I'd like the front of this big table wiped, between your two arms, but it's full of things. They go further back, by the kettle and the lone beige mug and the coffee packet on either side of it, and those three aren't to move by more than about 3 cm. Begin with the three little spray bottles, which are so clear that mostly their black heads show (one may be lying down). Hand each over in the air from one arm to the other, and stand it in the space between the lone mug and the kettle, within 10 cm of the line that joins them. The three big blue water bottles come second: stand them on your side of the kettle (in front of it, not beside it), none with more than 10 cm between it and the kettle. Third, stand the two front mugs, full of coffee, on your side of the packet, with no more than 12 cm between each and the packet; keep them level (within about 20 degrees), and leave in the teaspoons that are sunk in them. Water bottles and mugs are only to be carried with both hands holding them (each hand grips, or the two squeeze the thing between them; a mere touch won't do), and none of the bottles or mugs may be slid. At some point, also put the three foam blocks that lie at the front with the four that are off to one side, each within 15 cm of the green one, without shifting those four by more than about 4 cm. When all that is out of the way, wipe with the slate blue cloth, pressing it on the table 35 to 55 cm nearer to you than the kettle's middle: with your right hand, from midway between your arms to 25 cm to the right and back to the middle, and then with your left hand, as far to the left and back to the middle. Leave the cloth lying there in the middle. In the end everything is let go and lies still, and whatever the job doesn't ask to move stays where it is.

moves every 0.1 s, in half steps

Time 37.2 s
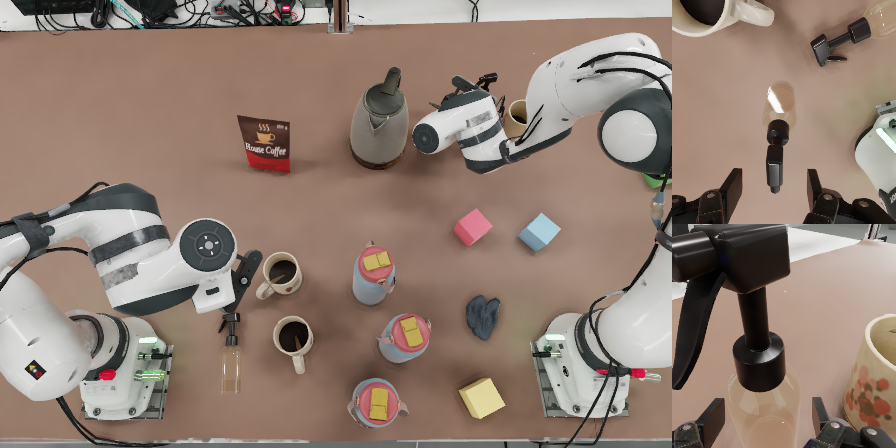C569 R592749434555554564576500435073e610624335 L419713307463591517459500409054e352599238

R500482504 L484542510
R500484502 L488534508
R502486498 L490532508
R502488496 L490528506
R502488496 L490528506
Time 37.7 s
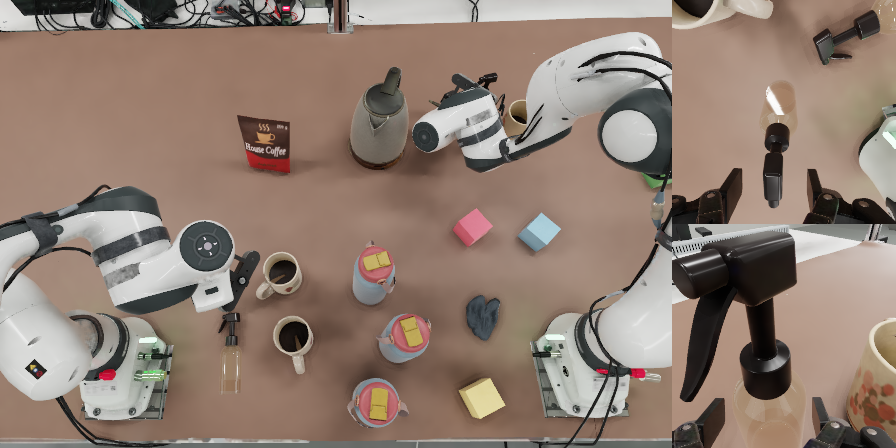C569 R592748435555553565576501435073e610623334 L417718308463591516459500409054e353598239

R502490496 L490526506
R502494494 L492526506
R504496492 L492524506
R504500492 L494520504
R504500492 L494516504
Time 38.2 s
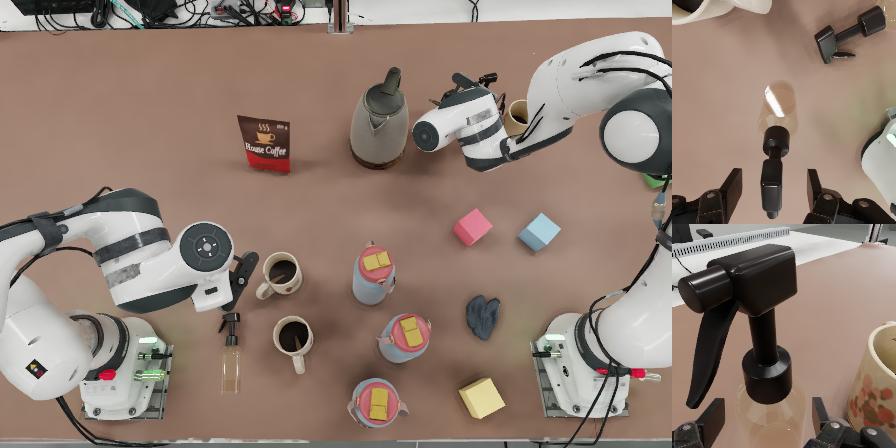C569 R592747435555553565576501435073e610623334 L416721308463591516460500409054e354598240

R504500494 L496512504
R502500496 L496510504
L496508504500498500460
L498508504500498500460
L498508502500500500460
